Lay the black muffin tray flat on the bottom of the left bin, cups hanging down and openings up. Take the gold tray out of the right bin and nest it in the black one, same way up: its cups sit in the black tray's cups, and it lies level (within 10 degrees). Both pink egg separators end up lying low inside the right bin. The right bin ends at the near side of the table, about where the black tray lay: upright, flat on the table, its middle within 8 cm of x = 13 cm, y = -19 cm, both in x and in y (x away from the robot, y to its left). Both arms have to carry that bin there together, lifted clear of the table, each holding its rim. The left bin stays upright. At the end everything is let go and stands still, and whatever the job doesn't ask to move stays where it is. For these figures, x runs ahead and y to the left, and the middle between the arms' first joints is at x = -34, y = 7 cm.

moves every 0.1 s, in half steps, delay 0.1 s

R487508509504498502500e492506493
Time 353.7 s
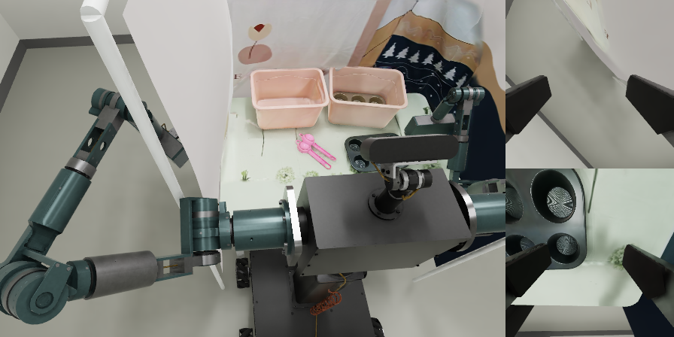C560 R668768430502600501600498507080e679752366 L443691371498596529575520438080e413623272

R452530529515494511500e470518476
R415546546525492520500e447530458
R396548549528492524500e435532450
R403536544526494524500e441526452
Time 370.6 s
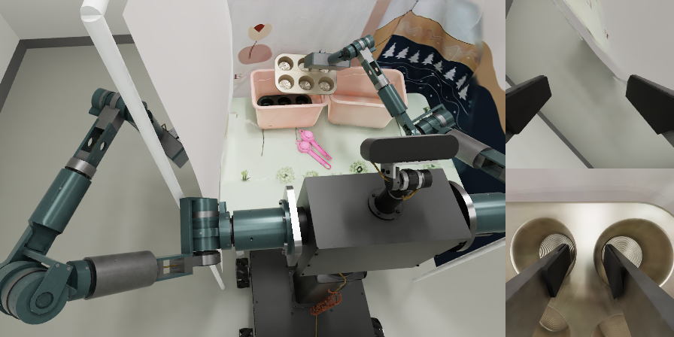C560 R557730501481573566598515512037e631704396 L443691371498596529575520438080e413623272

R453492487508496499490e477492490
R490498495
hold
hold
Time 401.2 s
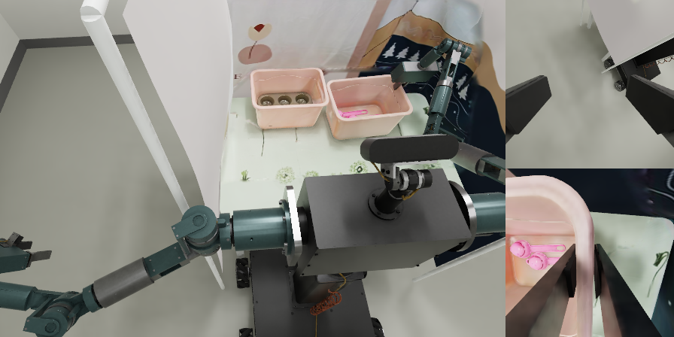C560 R659754495487596526599510512013e651717399 L340738312535587534590478463080e394700271

L483536401502482496500e511508485
L494548381503480492500e511508485
L513558371505480486500e513510483
L539570366507478482500e513512481
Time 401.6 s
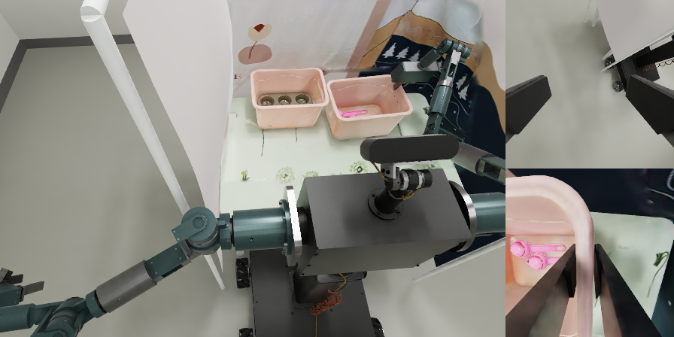C560 R659754495487596526599510512013e651717399 L339749287535584540593473475080e396703267

L569582368510478477500e517516479
L598588384514482473500e517516479
L627588404518484467500e519518479
L649584432526486466500e517516481
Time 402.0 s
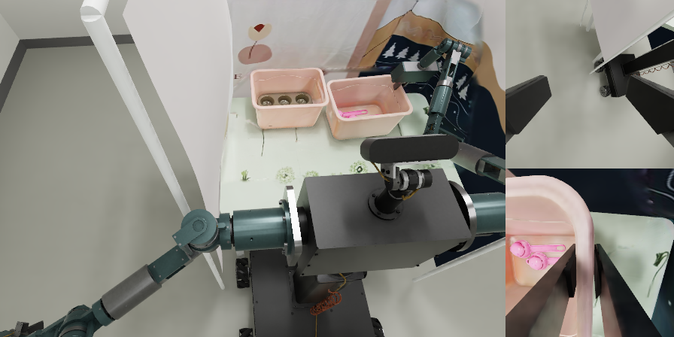C560 R659754495487596526599510512013e651717399 L359767261545572553588456484080e400706263

L665576457530488464500e519518481
L665560493540488467500e513512489
L683546516550490465500e506514496
L681528516539492460500e515520493
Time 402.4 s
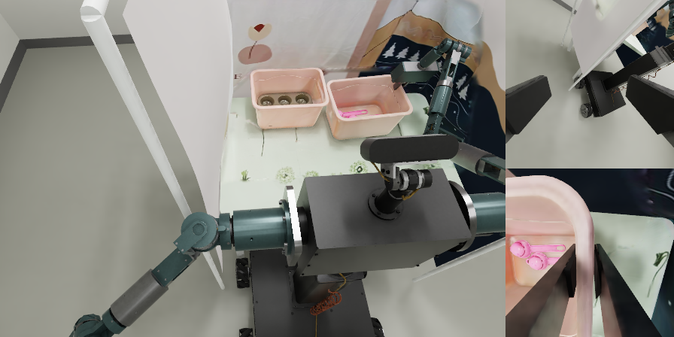C560 R659754495487596526599510512013e651717399 L396780255557541572575439475080e405710259

L648512540542494471500e519520489
L627496547542492477500e519518489
L603488545537492482500e515514493
L580484539531494484500e515514493
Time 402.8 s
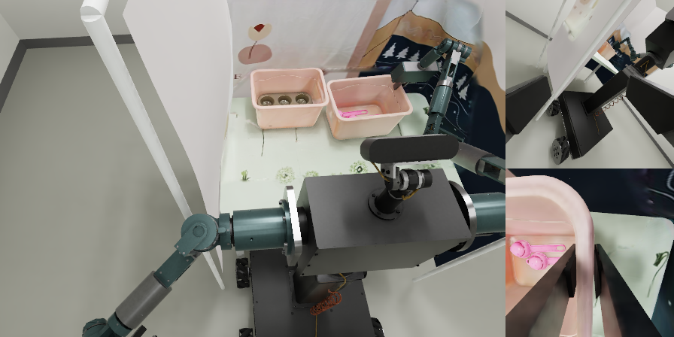C560 R659754495487596526599510512013e651717399 L425780264557507582565436459080e408713257

L556486530525496490500e510512495
L531492516514498495500e506506498
L510496507e502502500
hold
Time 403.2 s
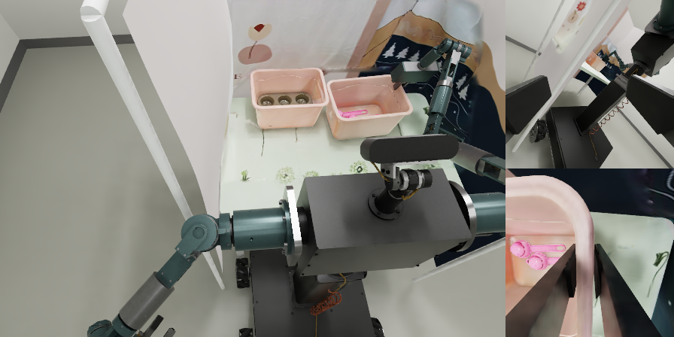C560 R659754495487596526599510512013e651717399 L432778268556494582562438453080e410715256

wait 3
L510504503500500498500e502502498
L539512511501498490500e513508493
L575522523501498478500e525520486
L612526540504498468500e539532481
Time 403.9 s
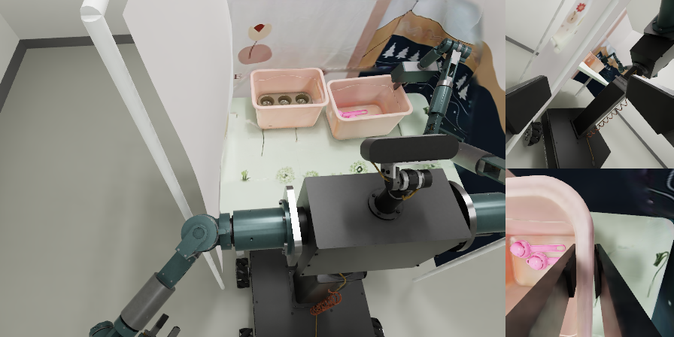C560 R659754495487596526599510512013e651717399 L441781271555489583557433453080e413718255

L642524562509500460500e554540478
L669512585513504455500e566550478
L689494613519508453500e579558481
L695470635527512456500e591564488
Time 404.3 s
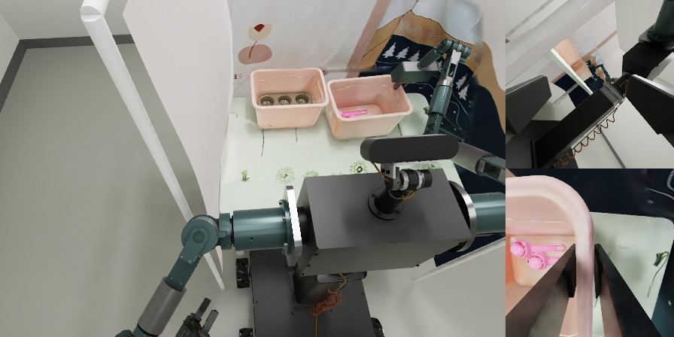C560 R659754495487596526599510512013e651717399 L477784288551465578530422445080e427728251

L694444653535514462500e602570499
L687414669540516469500e612572509
L669388672544516477500e617570522
L651364674547514487500e622568534
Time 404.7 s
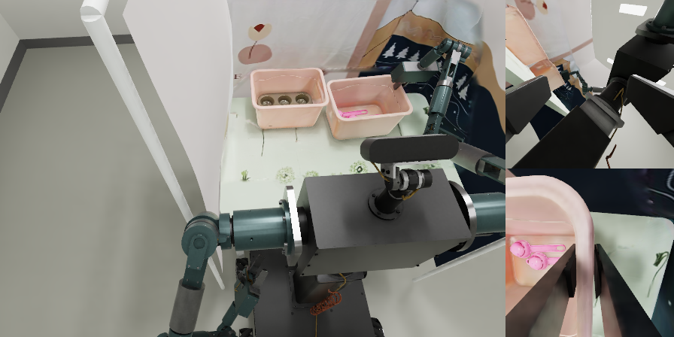C560 R659754495487596526599510512013e651717399 L519767322549433557503437423080e449742253

L627350671548508499500e623562546
L599342663544500507500e621552554
L572342653537492511500e616542560
L547342641533484514500e610532565
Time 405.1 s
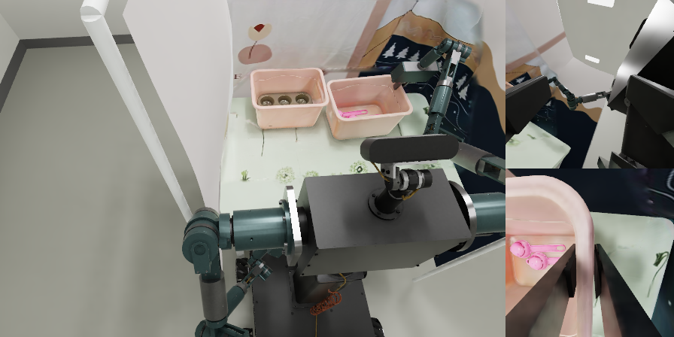C560 R659754495487596526599510512013e651717399 L543734357554422531502464407080e474753263

L524352628527478514500e600522565
L501366608521476511500e588514562
L488384589513476509500e575506553
L479402571510478507500e559502544
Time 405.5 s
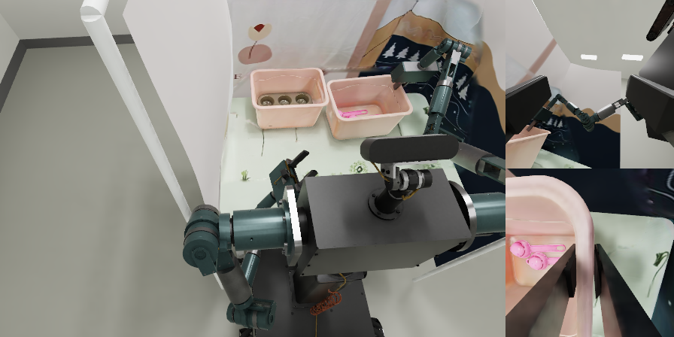C560 R659754495487596526599510512013e651717399 L546706381557423529521480404080e492757275

L479428547508484505500e542500535
L486458527504490500500e525500520
L495484512e510500507
hold
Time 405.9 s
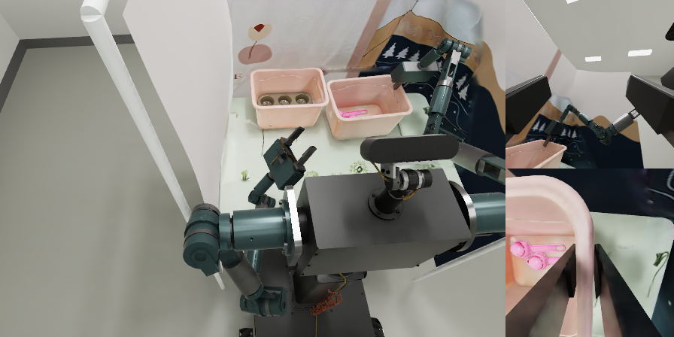C560 R659754495487596526599510512013e651717399 L542696388556423531529483406080e500757280

hold
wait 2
L506502502500500502500e498502500
L521512509499496510500e498502504
L541526521501492520500e499504508
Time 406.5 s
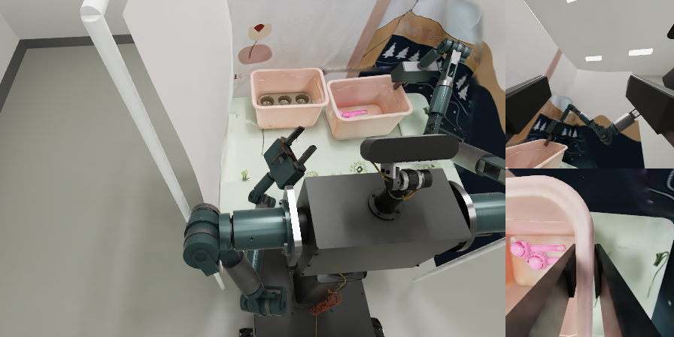C560 R659754495487596526599510512013e651717399 L544697390558425532532484406080e500758281

L558538530500488528500e499506514
L572550539502482536500e499506518
L581562546505480542500e501506522
L583572550509478549500e500508528
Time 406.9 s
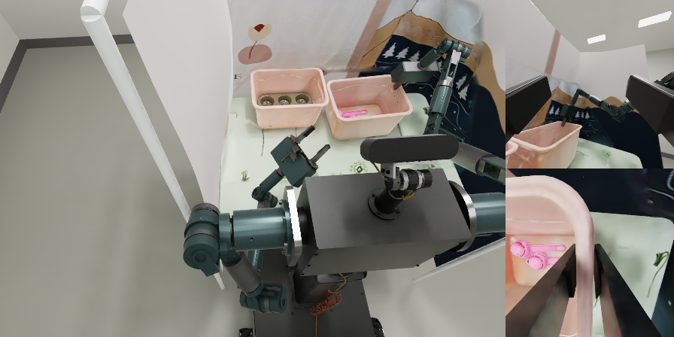C560 R659754495487596526599510512013e651717399 L560709398572442540546496411080e500759284

L581580554514474553500e500508530
L574586557518472557500e500508532
L568590559522472562500e500508532
L556588562526472564500e500508536
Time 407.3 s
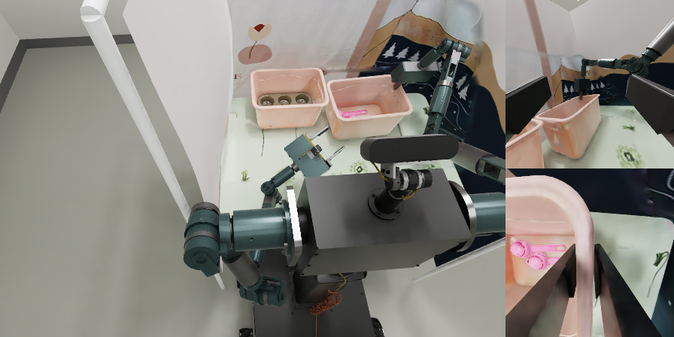C560 R659754495487596526599510512013e651717399 L577729410582472550558532425080e499760291

L542582563532472564500e500506534
L530572560536474563500e500506534
L520560559538474561500e500504532
L512546557540476559500e500504532
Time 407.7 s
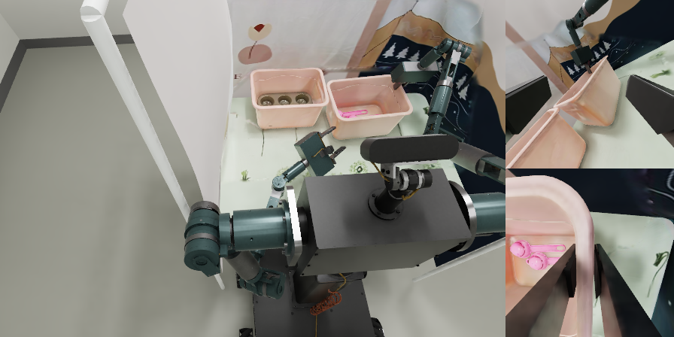C560 R659754495487596526599510512013e651717399 L583746424577497564544575451080e499762298

L507532553540478555500e498504530
L501520546539480549500e498502528
L499510540535484544500e500502524
L500502532532488538500e501500522
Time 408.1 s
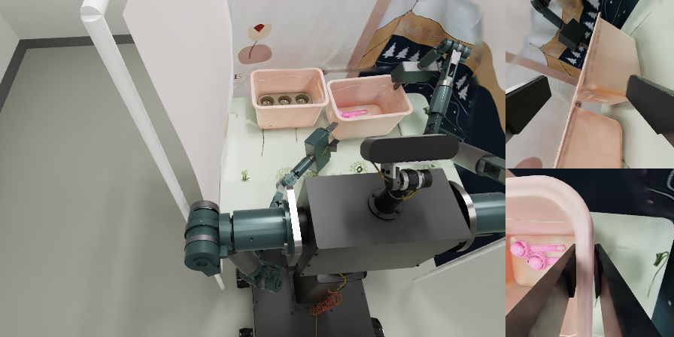C560 R659754495487596526599510512013e651717399 L583751435566504575514597482080e499762304

L498496524526490528500e499500518
L501496516519492519500e499500512
L501498510511496511500e499500508
Le500500504
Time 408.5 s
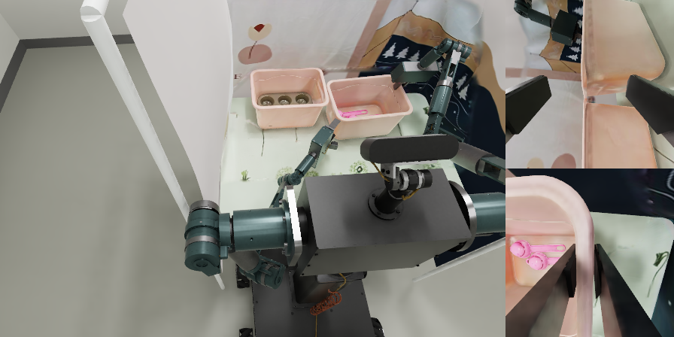C560 R659754495487596526599510512013e651717399 L583751439560502580499600498080e499762307

hold
hold
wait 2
L517500519500504502500e502498528
L542500557498510502500e496496588
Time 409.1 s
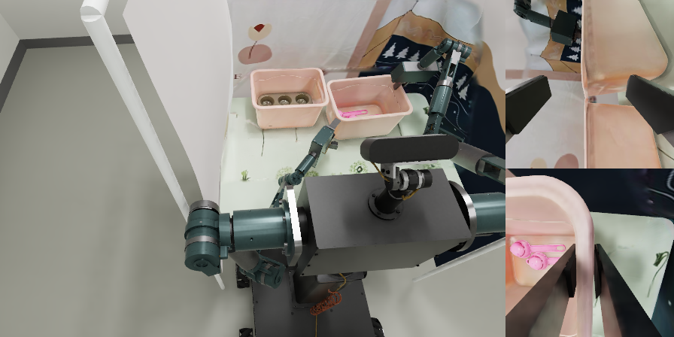C560 R659754495487596526599510512013e651717399 L585751440562503579498600498080e499762311

L544498565498508502500e491494602
L518494537e492496554
L503496508
hold
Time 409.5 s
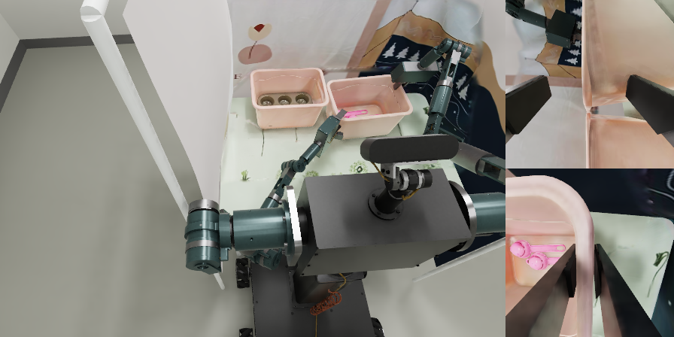C560 R659754495487596526599510512013e651717399 L590749449564503577498600498080e498761322

hold
hold
L500500500500500500460
L500500500500500500460
L500500500500500500460
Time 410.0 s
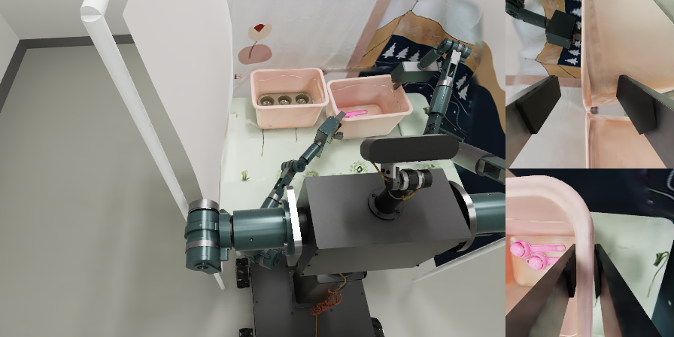C560 R659754495487596526599510512013e651717399 L590749449564503577498600498045e498761322

L500500500500500500460
L500500500500500500472
L500500500500500500492
L500500500500500500493
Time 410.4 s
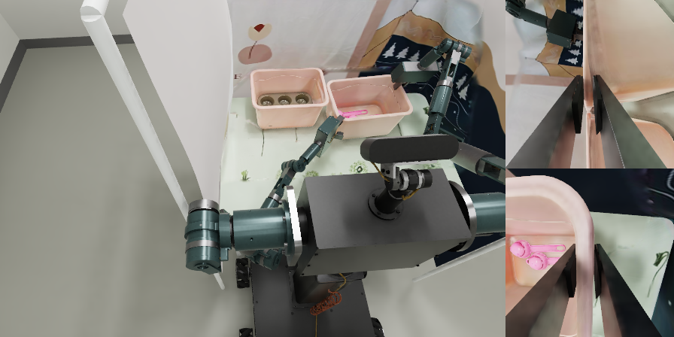C560 R659755495487596526599510512013e651717399 L591749449564503577498600497009e498761322

L500500500500500500493
L500502500500500500493
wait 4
R500488496 L500488498
R501478492 L500476496
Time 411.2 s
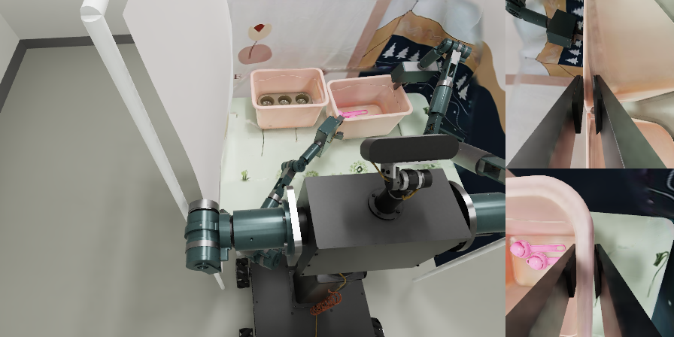C560 R659754495487596526599510512013e651717399 L591748449564503576499600497009e499761322

R500476494 L498476496
R501480490500502500490 L499480490500502500493
R503482482 L499482486
R503482480502502500490 L499482486502502500493
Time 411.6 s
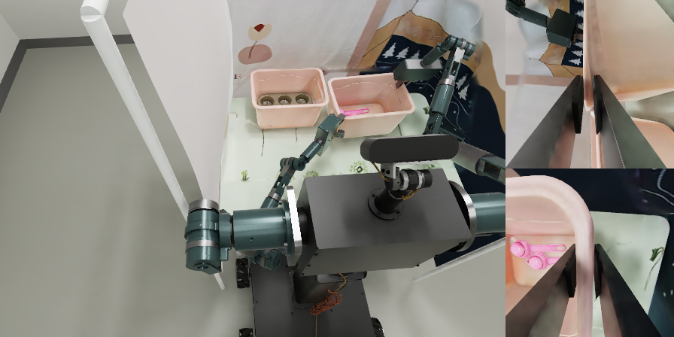C560 R659749492488596526599510511013e651717399 L590744447565503576499600497008e499761321

R501490488 L499490490
R501494486 L499494488
R501492478500502500490 L499492482500502500493
R504492474 L499492480
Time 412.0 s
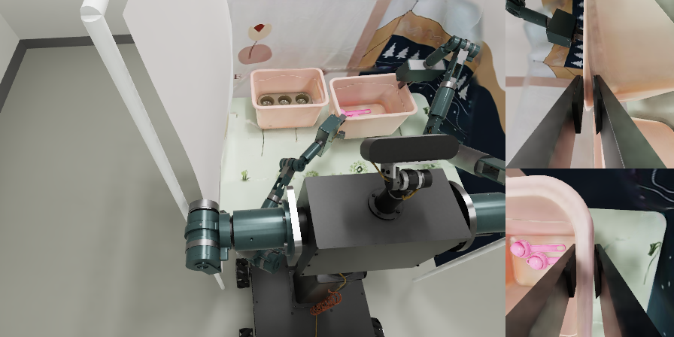C560 R660747488488596527599510510013e649720397 L590742444566503575499600497008e499762319

R504494474500502500490 L499492480500502500493
R504496474500504500490 L499494480500504500493
R502496474 L499496480
R501498478 L499496482e510498477
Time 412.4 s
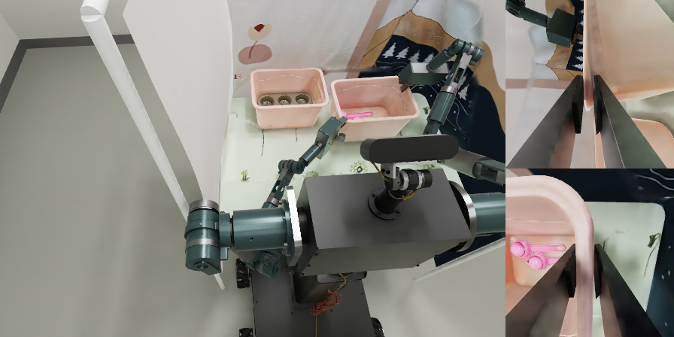C560 R660746483488596527599510508013e649723395 L590740440567503574499600497008e498762316

R504500476500502500490e511520489 L499498480500502500493e507500478
R504500474500504500490e511522487 L499500478500504500493
R506502476 L499502482
R502500476500502498490 L499500482
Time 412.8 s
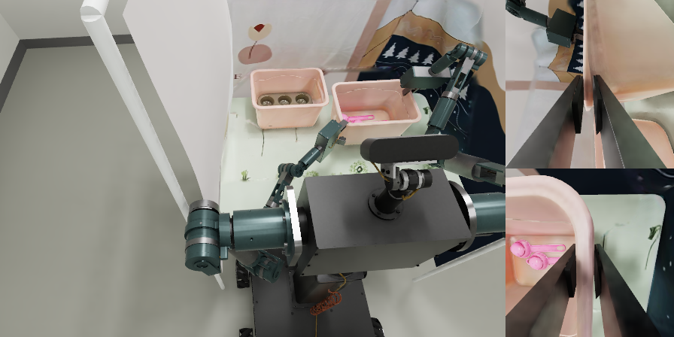C560 R661746477489596527599510506013e649727393 L590740436569503573499600497008e498763312

R502500474 L499500480500502500493
R504502476500502500490 L499500482
R504502476 L499500482502504502493
R504500474500504500490 L499500480
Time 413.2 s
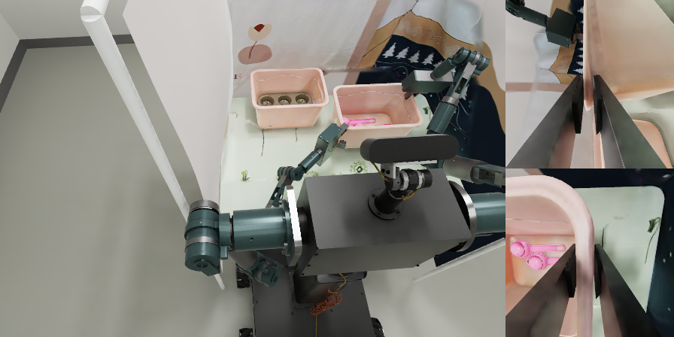C560 R661746472490596527599509504013e649731390 L590740432570503571499600497009e497763309

R502500476 L497500482e503500480
R502500476e511518489 L499500480500502500493e503498478
R504500474500502500490e513518487 L499500480
R506502474 L499500482500502500493
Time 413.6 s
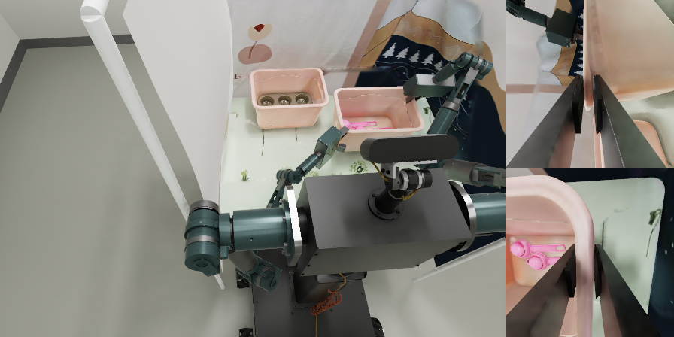C560 R662745467490596527600509502013e650734388 L590740427571503570499600497008e496763306

R504502476500502500490 L499500482502504500493
R502500474 L499500480
R502500476500502500490 L499502480e501498482
R503504478 L499504482500502502493
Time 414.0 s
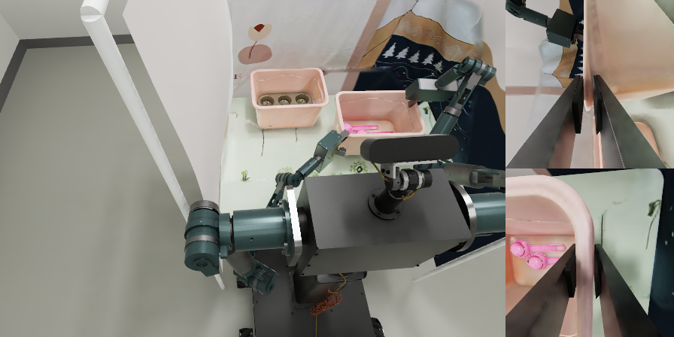C560 R662745461491596528600509501013e650737385 L589741423572503569499600497008e494764304

R503506478500502500490 L499504484
R503506478 L499504486502502502493
R501506482500502500490e515516487 L501506486
R501506488e517512491 L501504490500502500493
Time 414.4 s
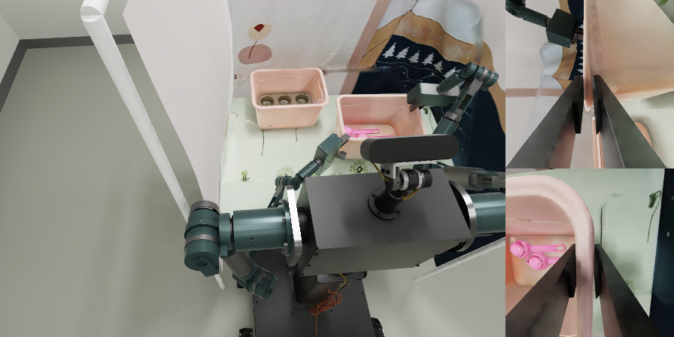C560 R663747457491596528600510499013e650739383 L589741420573503568498600497008e493764301

R503508490 L501508492
R501510492 L498510494
R501512492 L498512494
R502512494 L500512496
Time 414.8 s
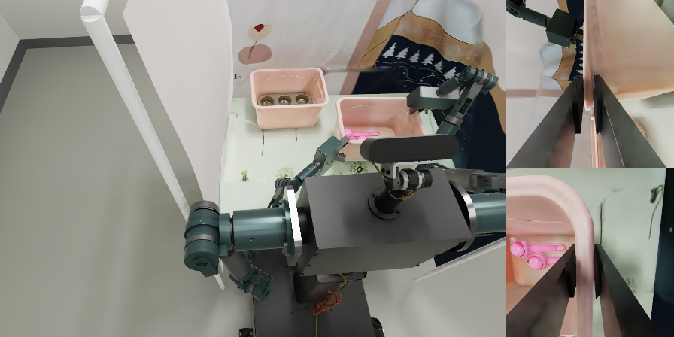C560 R663749455491596528600510499013e652742381 L589743419574503567499600497008e491764301

R500510496500502500490 L500510496
R500508494 L500508496
R500506496e513508493 L500506498
R500506498e514508495 L500506498
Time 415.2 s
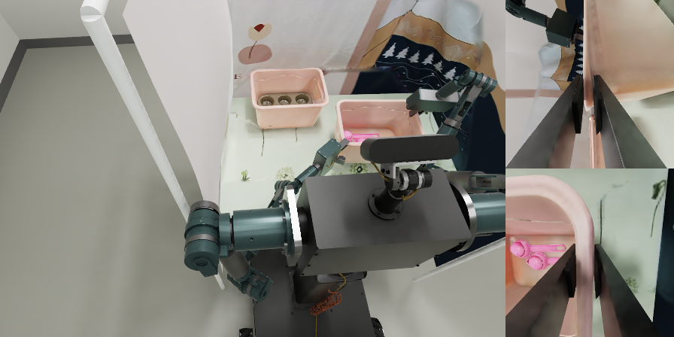C560 R663750454491596528600510499013e652743379 L589745418574503567498600497008e489765301

R502508498 L500506498
R500508500 L500506500
R500506500 L500506500
R500504500 L500506500
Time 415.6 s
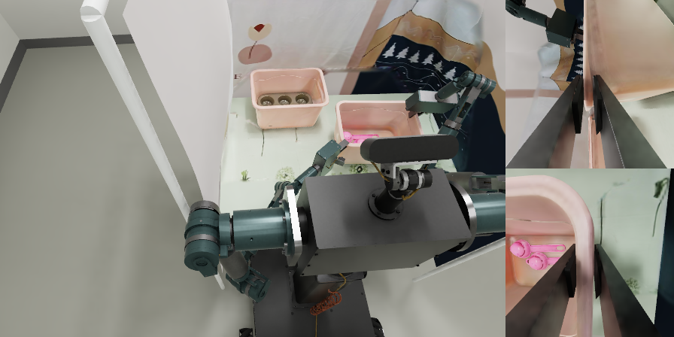C560 R663752454491596528600510498013e653744378 L589747418574503567499600497008e488765301

R500504498 L500504500
R500506498 L500504498
R500506500 L500506500
R500504500 L500506500
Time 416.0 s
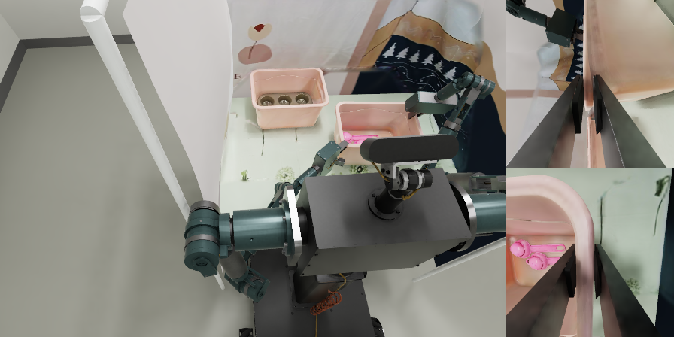C560 R663753454491596528600509498013e653745377 L589748417574503567499600497008e487765301

R500504500 L500504500
R500504500e512504497 L500504500
R500504500e514506497 L500504500502502500493
R502506498 L500504500
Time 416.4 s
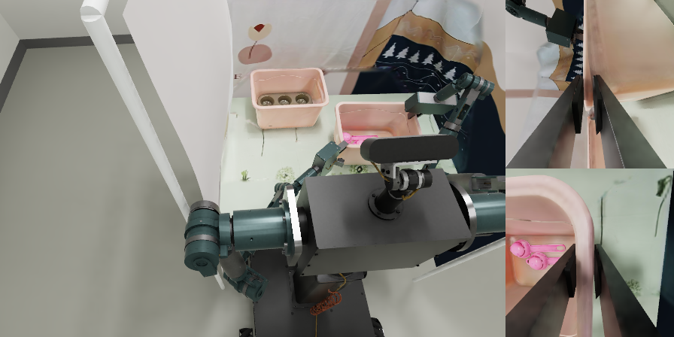C560 R663754454491596528600510498013e654745377 L589749418574503567499600497008e486765301

R500506500 L500504500e511498491
L500504500e515496487
L500504498
hold
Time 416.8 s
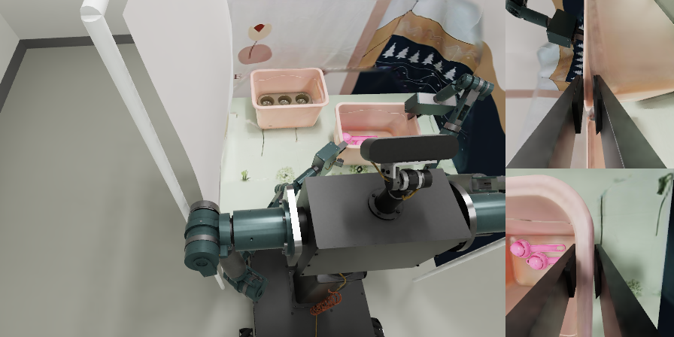C560 R663754454491596528599510498013e654746376 L589749418574503567499600497008e486765301

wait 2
R500500500500500500531 L500500500500500502533
R500500500500500500531 L500500500500500502533
R500500500500500500517 L500500500498500498516
hold
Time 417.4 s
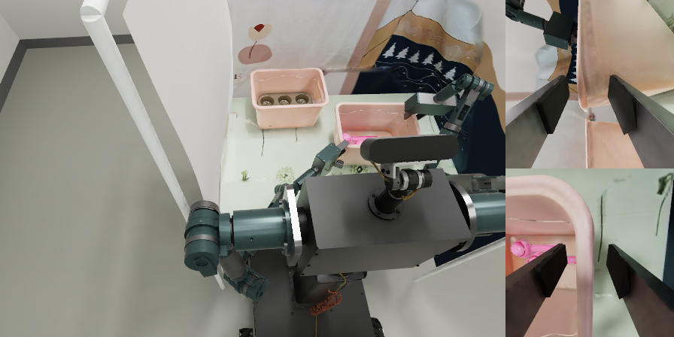C560 R663754454491596528599510498044e654746377 L589750417575504567497600498041e486765301

hold
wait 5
R500472500e499486516
R500420500e499458548
R500408502e499450552
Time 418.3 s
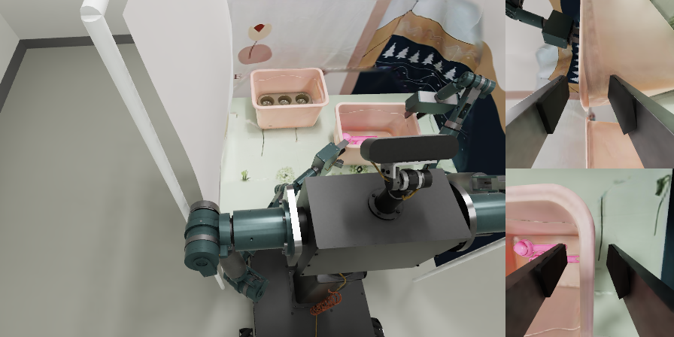C560 R663747453491596527599510498044e654743379 L589750417575504567497600497041e486765301

R500450504e498474528
R500488504
hold
hold
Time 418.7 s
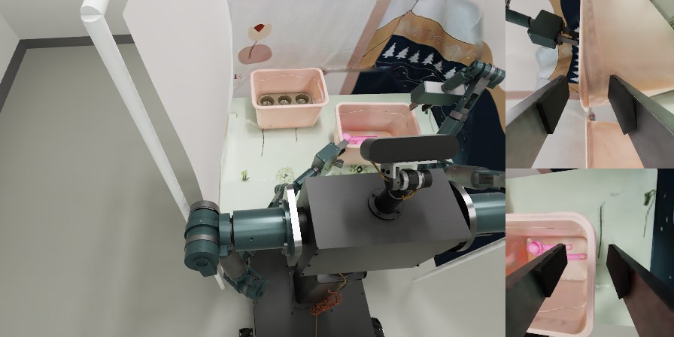C560 R663741454491596528599510498044e654738384 L589750417575504567497600497041e486765298

hold
L483498485496496496500e502496468
L451498457487488487500e506486408
L443502450483488487500e505480400
L472504472490494493500e501488448
L494502494
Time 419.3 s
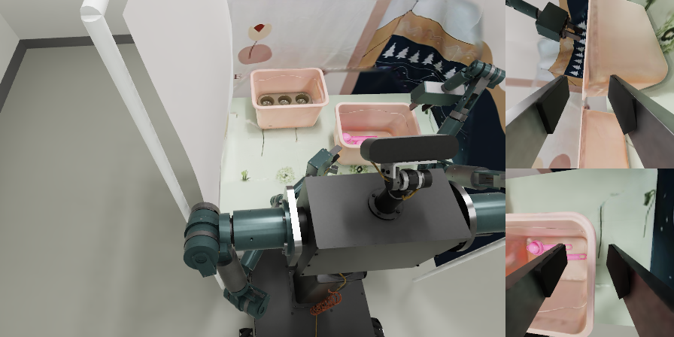C560 R663741454491596528599510498044e654738384 L581750410570504571505599489041e487763287

hold
hold
hold
hold
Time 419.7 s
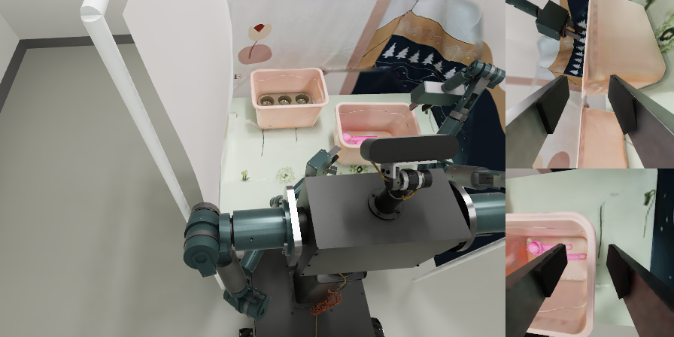C560 R663741454491596528599510498044e654738384 L581750410570504571505599489041e487763286

hold
hold
hold
hold
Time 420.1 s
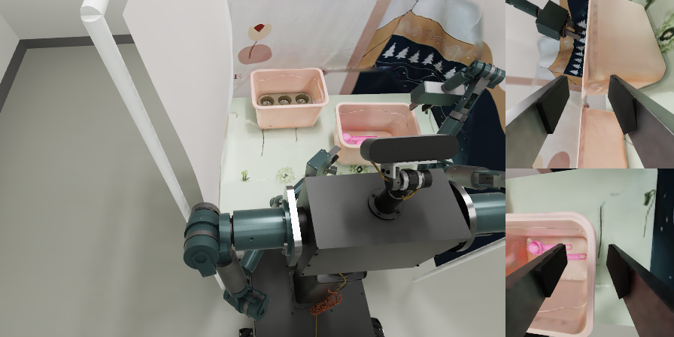C560 R663741454491596528599510498044e654738384 L581750410570504571505599489041e487763286

hold
hold
hold
hold
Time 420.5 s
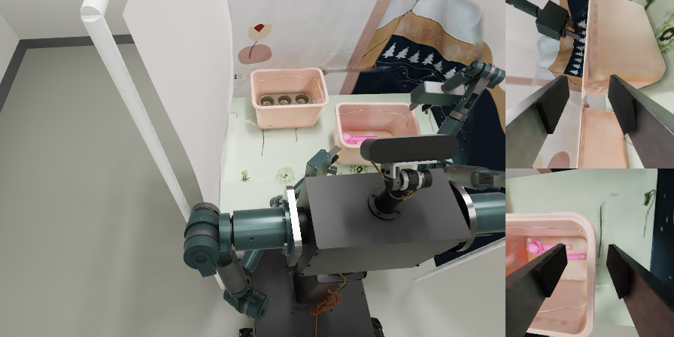C560 R663741454491596528599510498044e654738384 L581750410570504571505599489041e487763286

done
